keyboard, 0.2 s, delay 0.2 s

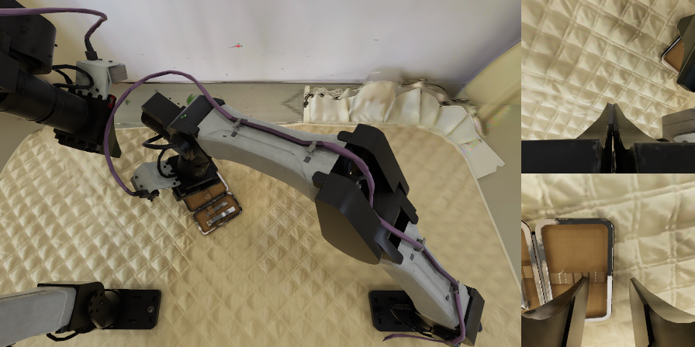R -157 525 213, -40 91 -13, -55 -13 83, 38. L -290 394 226, 16 95 28, 95 -7 -31, 0. Camera 547, -2 91 41, 100 2 0

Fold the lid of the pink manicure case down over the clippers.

R> f1 x1
